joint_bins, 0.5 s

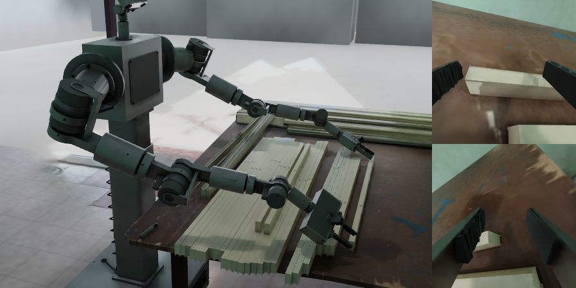R joints 156 -82 -77 -16 -12 29 27, 887 -241 79, 79 14 -59, -17 -89 -43, 45. L joints 26 66 -101 -17 -28 24 28, 904 626 58, 88 -11 -46, -3 -98 19, 94. Camera 942 -1676 909, -32 88 -34, 94 34 0

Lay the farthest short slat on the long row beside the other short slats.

129 132 128 143 131 114 125 86 122 137 142 132 163 141 59 127
